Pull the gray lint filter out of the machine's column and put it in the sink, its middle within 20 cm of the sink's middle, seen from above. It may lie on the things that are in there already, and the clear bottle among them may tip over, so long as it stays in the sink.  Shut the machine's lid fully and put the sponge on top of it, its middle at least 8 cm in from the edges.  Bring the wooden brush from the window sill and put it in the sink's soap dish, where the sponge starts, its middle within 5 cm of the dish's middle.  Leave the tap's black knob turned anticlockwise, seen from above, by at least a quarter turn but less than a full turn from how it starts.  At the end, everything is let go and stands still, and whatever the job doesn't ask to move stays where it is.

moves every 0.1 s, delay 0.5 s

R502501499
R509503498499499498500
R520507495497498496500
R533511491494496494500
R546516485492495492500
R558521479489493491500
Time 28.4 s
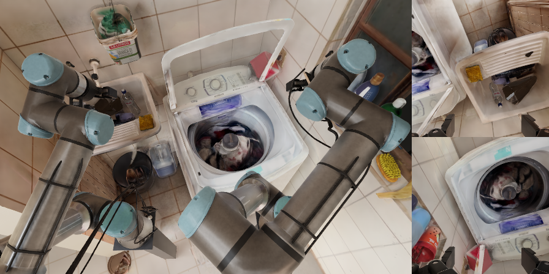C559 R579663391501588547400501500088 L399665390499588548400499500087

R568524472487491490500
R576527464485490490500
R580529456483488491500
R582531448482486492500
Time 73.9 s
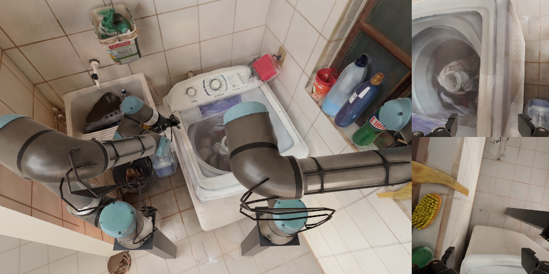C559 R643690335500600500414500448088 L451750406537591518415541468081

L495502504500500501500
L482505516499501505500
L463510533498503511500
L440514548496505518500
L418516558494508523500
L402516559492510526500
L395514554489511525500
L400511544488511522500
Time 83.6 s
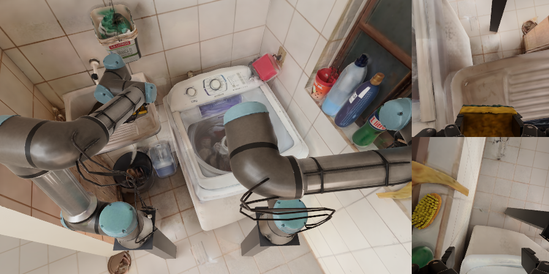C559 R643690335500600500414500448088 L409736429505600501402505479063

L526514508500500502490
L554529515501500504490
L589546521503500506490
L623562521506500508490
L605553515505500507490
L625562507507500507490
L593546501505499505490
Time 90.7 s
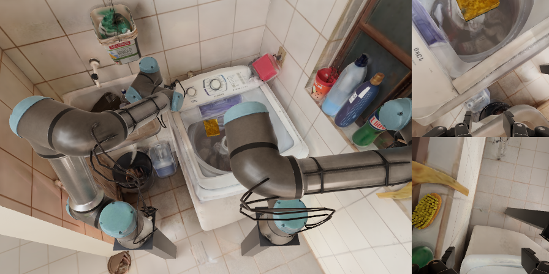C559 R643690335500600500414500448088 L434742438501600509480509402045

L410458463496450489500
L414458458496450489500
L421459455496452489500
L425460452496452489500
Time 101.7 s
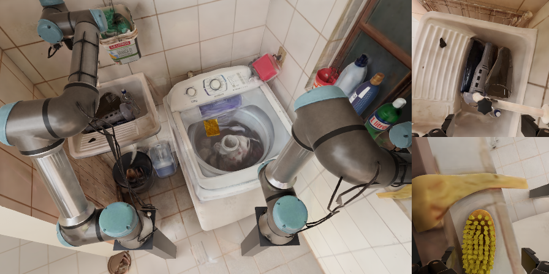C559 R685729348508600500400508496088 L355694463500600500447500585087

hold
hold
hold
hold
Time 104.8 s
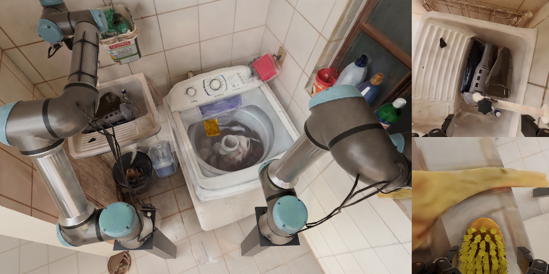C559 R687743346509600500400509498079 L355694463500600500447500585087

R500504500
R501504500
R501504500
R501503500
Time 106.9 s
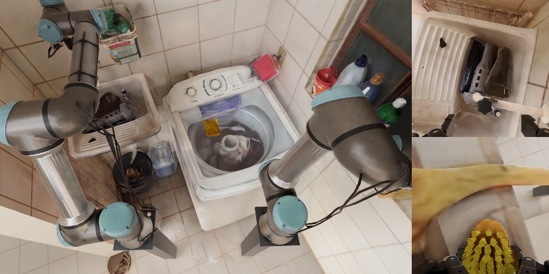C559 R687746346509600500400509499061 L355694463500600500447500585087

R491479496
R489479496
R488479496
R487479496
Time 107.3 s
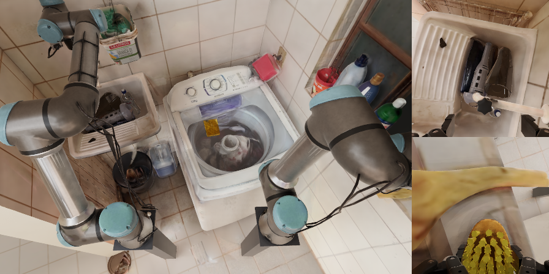C559 R687743346509600500400509498061 L355694463500600500447500585087

R486479495
R488483496
R491488497
R494492498
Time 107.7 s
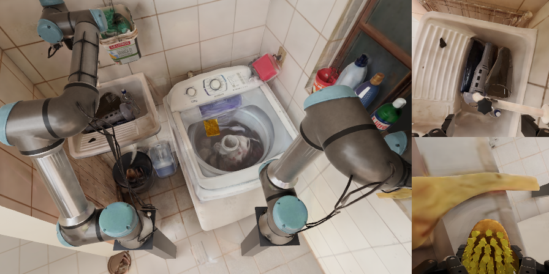C559 R686738345509600500400509498061 L355694463500600500447500585087

R497496499
R498498500
hold
hold
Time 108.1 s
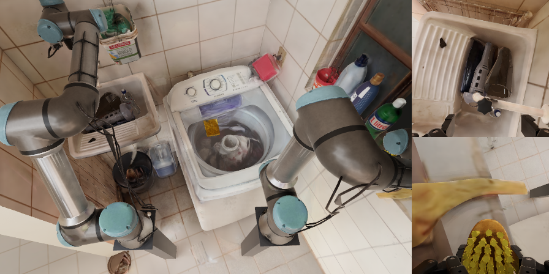C559 R683734344509600500400509498061 L355694463500600500447500585087

hold
R490497505
R466490517500497500490
R430482533500493500490
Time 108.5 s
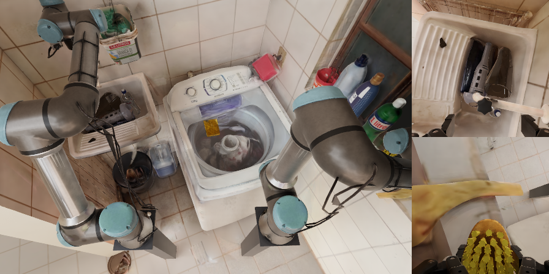C559 R682732343509600500400509498061 L355694463500600500447500585087

R390477545500489500490
R403481538500490500490
R380484537500488500490
R367490530500487500490
R391494522500490500490
R385500515500489500490
R394505508500489500490
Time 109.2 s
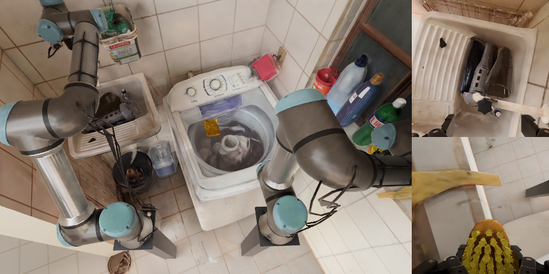C559 R667728350509600501401509494061 L355694463500600500447500585087

R411507503500491500490
R437506501500493500490
R462504499500496500490
R480503499
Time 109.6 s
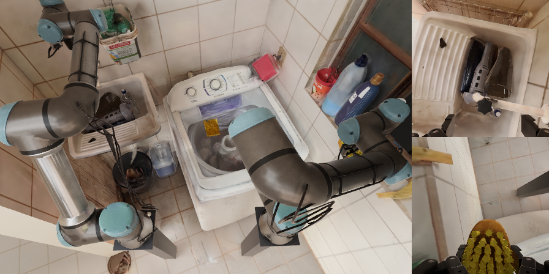C559 R639725357509600502402509484061 L355694463500600500447500585087

R491501499
R496501500
hold
hold
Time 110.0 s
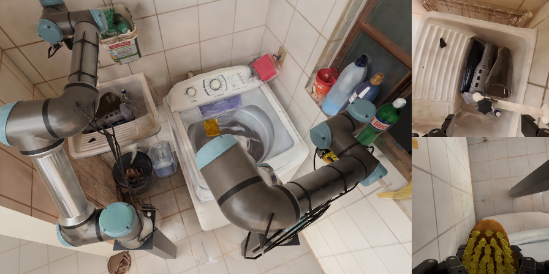C559 R617726358509600502403509476061 L355694463500600500447500585087

hold
hold
hold
R501498502
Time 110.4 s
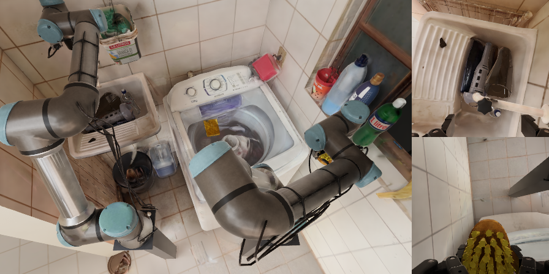C559 R613726358509600503404509475061 L355694463500600500447500585087

R501494509
R502487520500500501490
R502479534499499502490
R501471550
R497465567499498503490
R492461585499498503490
R482460603498498503490
R469461620498498503490
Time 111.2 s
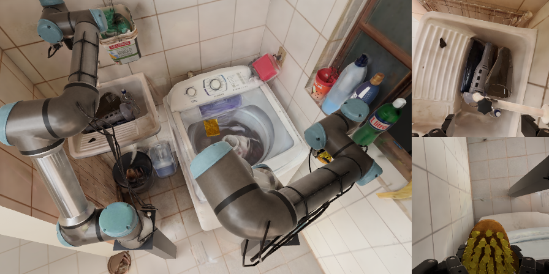C559 R613725360508600502404509475061 L355694463500600500447500585087

R472471597498499503490
R457474608497498503490
R439479619497498502490
R447485596497498502490
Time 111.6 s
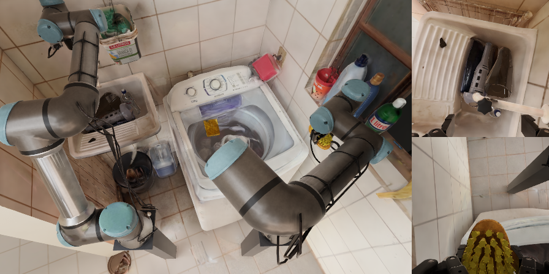C559 R613718375506600502404506474061 L355694463500600500447500585087

R424490610497498501490
R439494581
R412499595497498500490
R430501571
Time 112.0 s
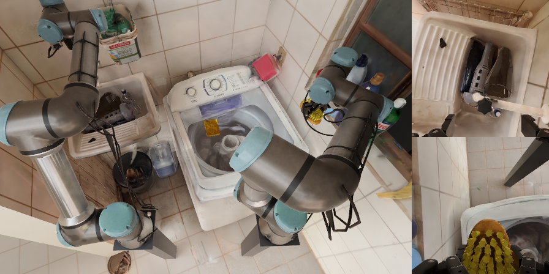C559 R605710400503600500404503472061 L355694463500600500447500585087

R398506585497498500490
R418506564
R382514575497499499490
R406512556497499499490
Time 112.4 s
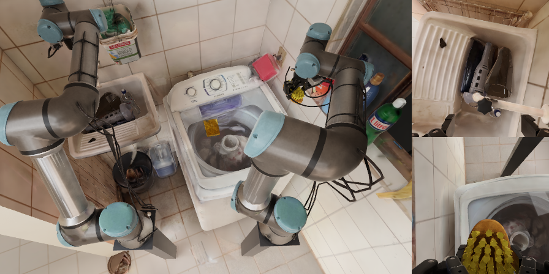C559 R587706427502600497404501471061 L355694463500600500447500585087

R369521562496499498490
R396517545497499499490
R358527546497498498490
R389522532498498498490
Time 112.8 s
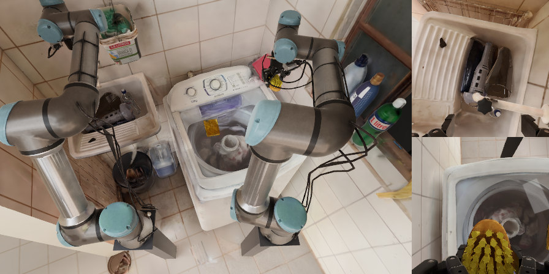C559 R569707443503600495405501469061 L355694463500600500447500585087

R352533528497498497490
R385526518498499498490
R351537509498498497490
R385529503498499498490
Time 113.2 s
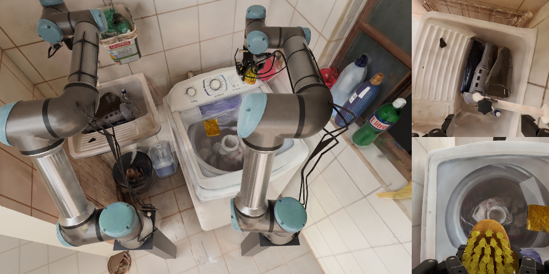C559 R542711457504600492405501469062 L355694463500600500447500585087

R354540492498498497490
R388531490499499497490
R361542477499498496490
R394532479499499497490
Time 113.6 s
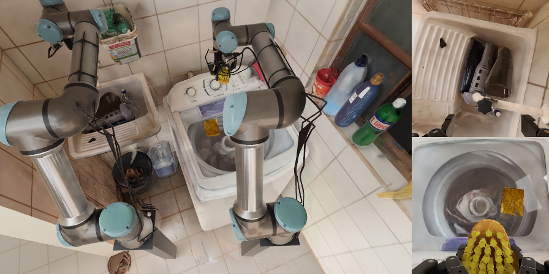C559 R510718464506599490406502467062 L355694463500600500447500585087

R372542465499498496490
R404532471
R387540457500499497490
R379545445500499496490
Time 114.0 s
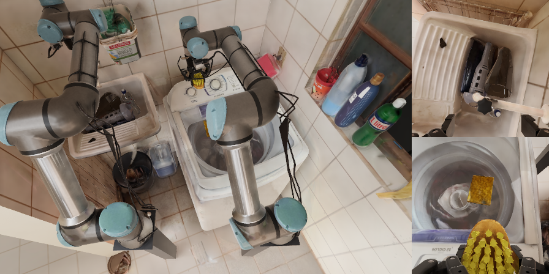C559 R479726463508599489406504466062 L355694463500600500447500585087

R402537453500499497490
R401539446500499497490
R411537445500499497490
R421534447500499497490
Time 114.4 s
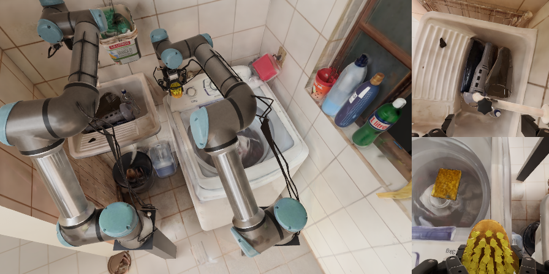C559 R451735456512599489407507465062 L355694463500600500447500585087

R438527456
R459519469
R476511481
R488506490
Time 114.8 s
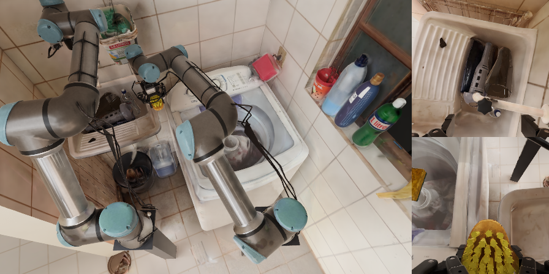C559 R426744443514598489407509464062 L355694463500600500447500585087

R494503495
R497501498
hold
hold
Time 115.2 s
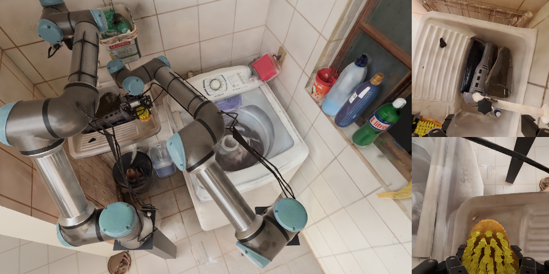C559 R410751432516598489408511463062 L355694463500600500447500585087

hold
hold
hold
R500518502
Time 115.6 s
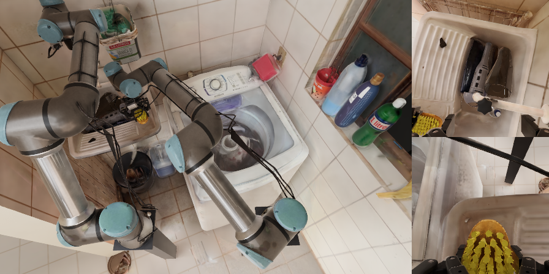C559 R408752430517598489408512463062 L355694463500600500447500585087

R499552503
R500570503
R500562502
R501545501
R501526500
R501513500
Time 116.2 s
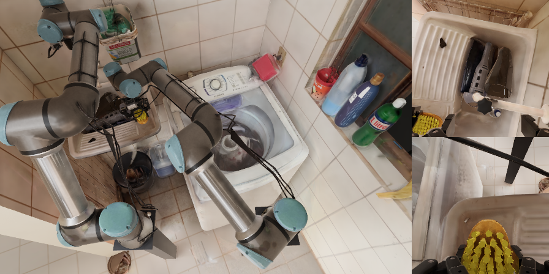C559 R408753430517598489408512463062 L355694463500600500447500585087

R501507500
R501504501
R501502501
hold
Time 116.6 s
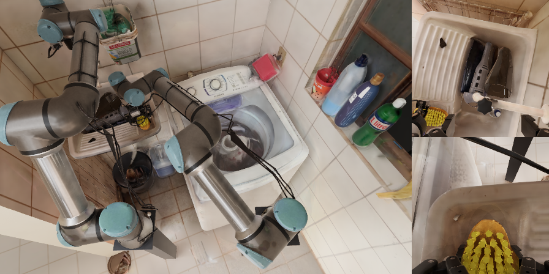C559 R408767431517598489408512463062 L355694463500600500447500585087

hold
hold
hold
R500499500500500500514
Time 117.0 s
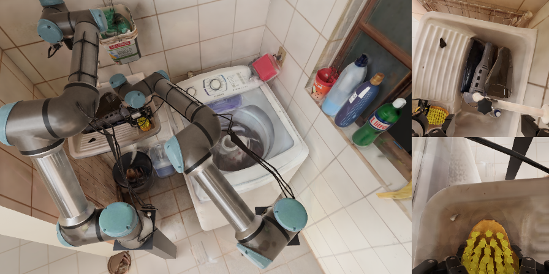C559 R408770431517598489408512463062 L355694463500600500447500585087

R499498499500500500512
R499498499500500500512
R499498499500500500512
R499496500500500500512
R499495500
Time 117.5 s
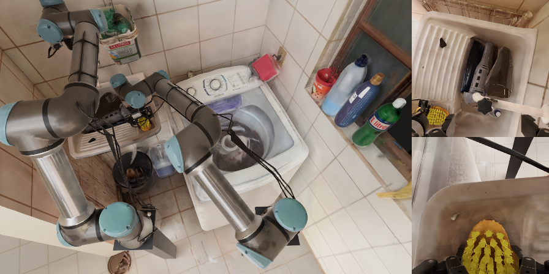C559 R408770431517598489408512463062 L355694463500600500447500585087

R499489500
R500484500
R500480500
R500476500
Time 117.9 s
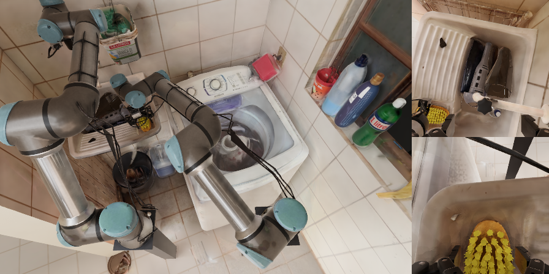C559 R408770431517598489408512463074 L355694463500600500447500585087

R499473500
R499472500
R499474500
R499474500501500501515
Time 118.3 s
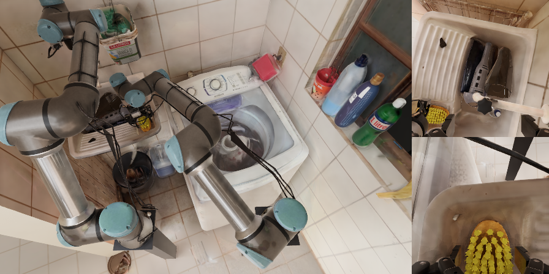C559 R408768431517598489408512463073 L355694463500600500447500585087

R499474500501500501515
R499473500501500500515
R499472500500500500515
R499472500500500500505
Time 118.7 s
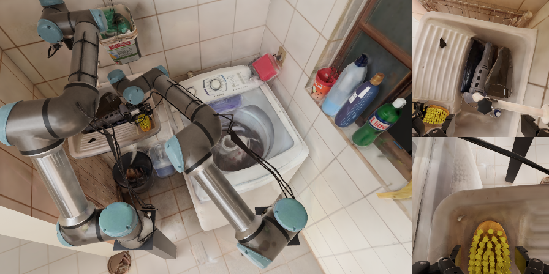C559 R408763431517598489408512463073 L355694463500600500447500585087

R499478500
R500486500
R500492500
R500497500
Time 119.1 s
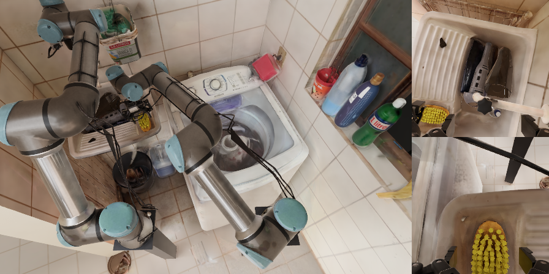C559 R408758431517598489408512463085 L355694463500600500447500585087

hold
hold
hold
hold
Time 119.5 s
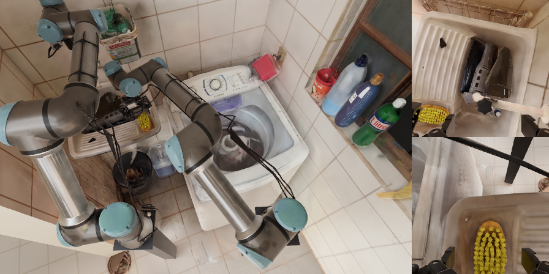C559 R408752431517598489408512463088 L355694463500600500447500585087

hold
hold
hold
hold
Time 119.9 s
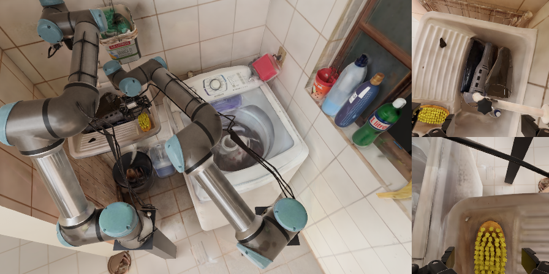C559 R408751431517598489408512463088 L355694463500600500447500585087

hold
hold
hold
hold
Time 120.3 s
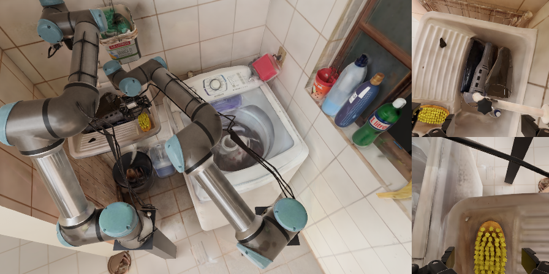C559 R408751431517598489408512463088 L355694463500600500447500585087

hold
hold
hold
hold
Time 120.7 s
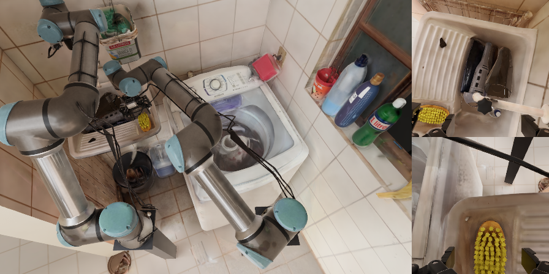C559 R408751431517598489408512463088 L355694463500600500447500585087

done
